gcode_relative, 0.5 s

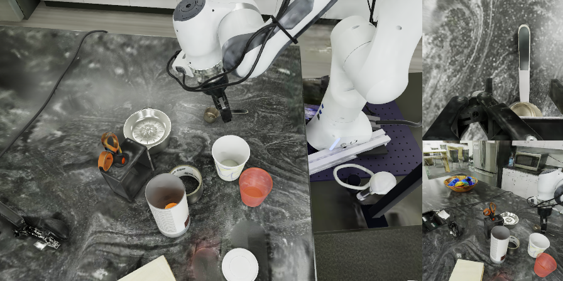R 351 13 26, -23 -4 -97, -22 98 1, 67. Camera 426 573 722, -4 -55 -83, -100 7 0

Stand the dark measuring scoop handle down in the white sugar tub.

G91 G1 X11.8 Y3.3 Z1.2 A-4.3 B19.3 C-1.0 S66.1
